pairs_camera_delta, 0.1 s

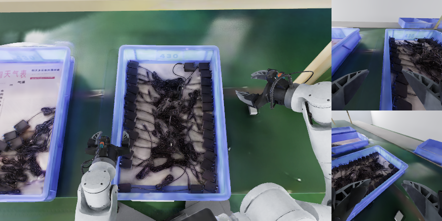R 272 -84 882, -59 -29 75, 67 -70 26, 79. L -195 86 965, 0 -55 83, 100 0 0, 79. Camera 1036, 0 -38 -93

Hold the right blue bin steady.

R: position x=-6 y=-6 z=+12 rotation rx=-0.9 ry=+1.6 rz=-3.4 | L: rotation rx=+0.0 ry=+0.0 rz=+0.0
